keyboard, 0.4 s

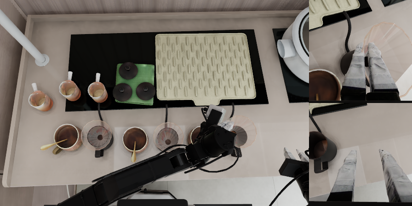R 407 661 62, 15 67 73, 98 0 -20, 34. L 243 700 151, 66 48 57, 74 -49 -45, 7. Camera 853, 1 95 30, 100 -1 0

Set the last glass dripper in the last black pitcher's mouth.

L> d7 f9 s2 e1 x7
